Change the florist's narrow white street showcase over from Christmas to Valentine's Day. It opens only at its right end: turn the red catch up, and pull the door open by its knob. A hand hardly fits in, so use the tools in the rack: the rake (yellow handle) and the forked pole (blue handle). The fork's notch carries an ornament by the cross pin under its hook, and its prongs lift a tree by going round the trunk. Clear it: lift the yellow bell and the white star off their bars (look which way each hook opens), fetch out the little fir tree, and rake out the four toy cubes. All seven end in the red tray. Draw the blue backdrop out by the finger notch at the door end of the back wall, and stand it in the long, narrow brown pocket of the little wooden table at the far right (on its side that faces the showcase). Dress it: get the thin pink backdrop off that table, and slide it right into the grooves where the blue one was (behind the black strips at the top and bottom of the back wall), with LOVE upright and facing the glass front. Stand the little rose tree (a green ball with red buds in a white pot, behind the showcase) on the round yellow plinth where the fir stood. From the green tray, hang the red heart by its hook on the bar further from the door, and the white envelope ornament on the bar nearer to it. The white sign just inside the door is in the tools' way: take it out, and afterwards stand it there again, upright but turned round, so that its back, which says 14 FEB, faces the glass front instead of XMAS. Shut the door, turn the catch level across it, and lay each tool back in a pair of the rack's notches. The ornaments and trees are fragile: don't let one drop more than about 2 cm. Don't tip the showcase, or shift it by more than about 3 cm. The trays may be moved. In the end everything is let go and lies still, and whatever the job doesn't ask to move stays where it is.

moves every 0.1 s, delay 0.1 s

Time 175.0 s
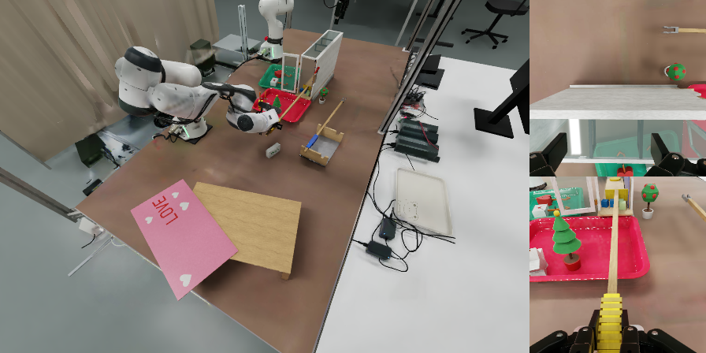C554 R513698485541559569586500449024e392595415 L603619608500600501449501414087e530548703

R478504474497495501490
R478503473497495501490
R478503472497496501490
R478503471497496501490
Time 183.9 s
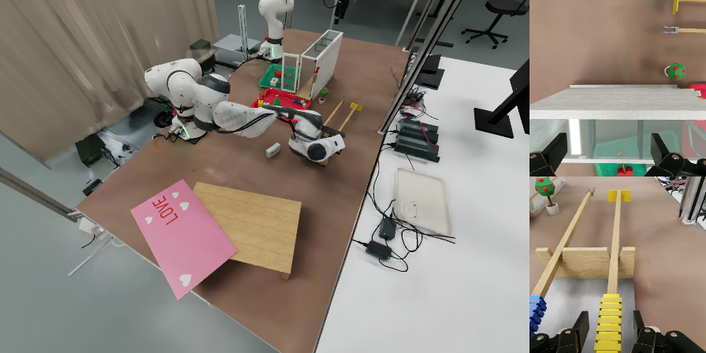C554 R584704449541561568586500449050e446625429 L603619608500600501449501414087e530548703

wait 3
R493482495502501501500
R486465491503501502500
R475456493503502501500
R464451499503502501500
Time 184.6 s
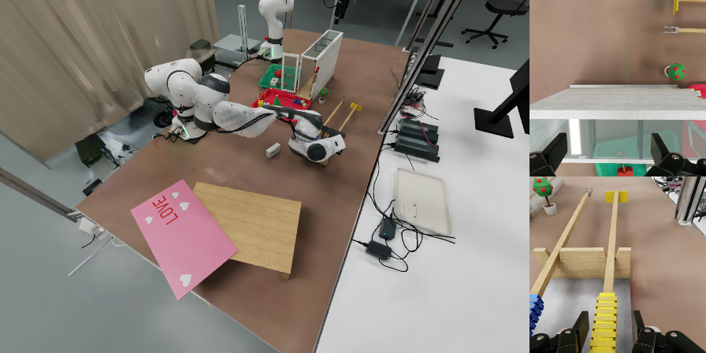C554 R584700446543560568585499447050e443623427 L603619608500600501449501414087e530548703

R450462514503501501500
R441477527502501501500
R442489533
R447494534502500502500
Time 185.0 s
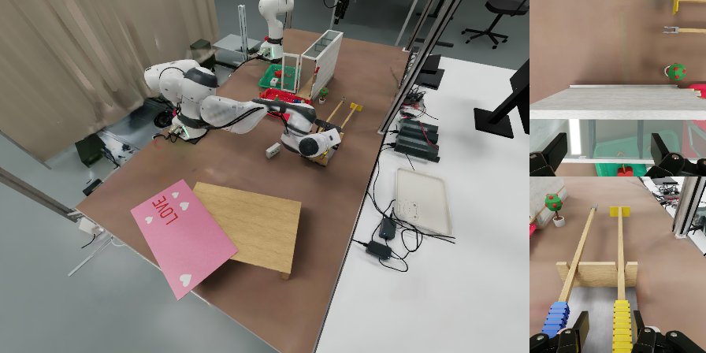C554 R574692448545558568584498446050e434615422 L603619608500600501449501414087e530548703

R456494529
R465492524
R473490518
R478489514501500500500
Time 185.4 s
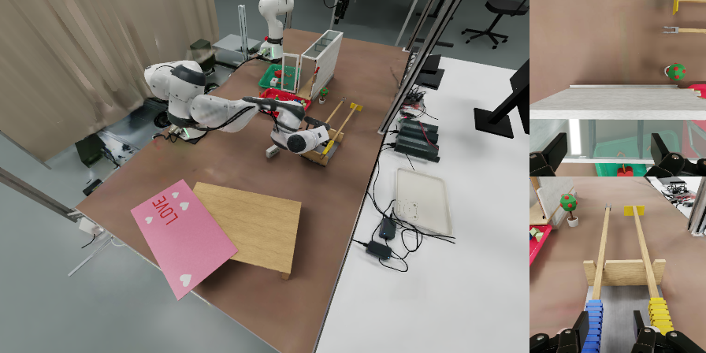C554 R566694454544558569584499446050e427611419 L603619608500600501449501414087e530548703

R482488511
R485488508
R487489507
R489489506
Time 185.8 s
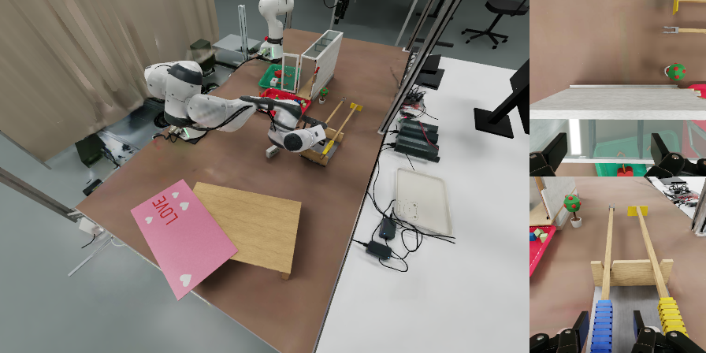C554 R564694455545557569584500446050e425610418 L603619608500600501449501414087e530548703

R490489506
R490488506
R491490505
R493493503
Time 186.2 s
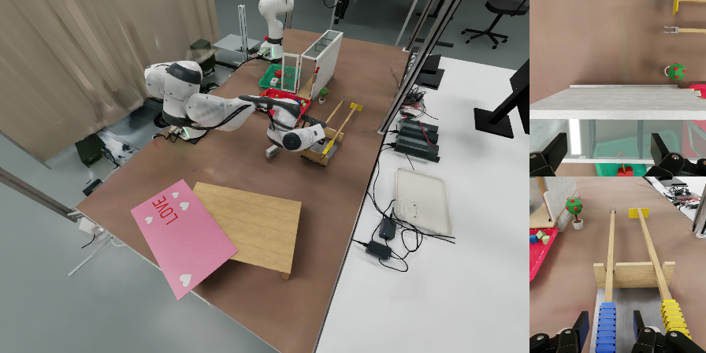C554 R563692456545557569584500446050e424609418 L603619608500600501449501414087e530548703

R496497502
hold
hold
R502501500
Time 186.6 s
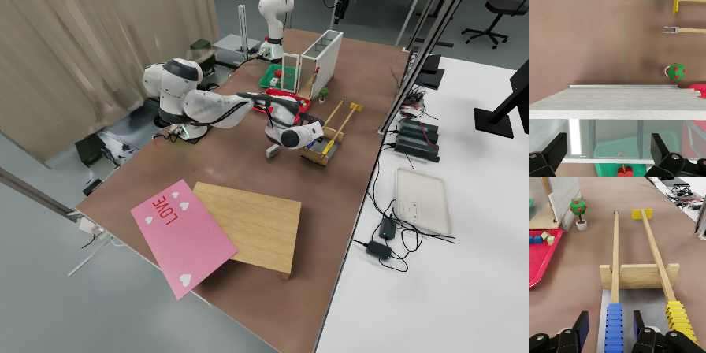C554 R561690456544557569584500446050e422606418 L603619608500600501449501414087e530548703

R502501499
R502501499
R502501499
R502501499
R502501499
R502501499
R502501499
R505513503
R507524507
R511533513
R516538518
R517534519
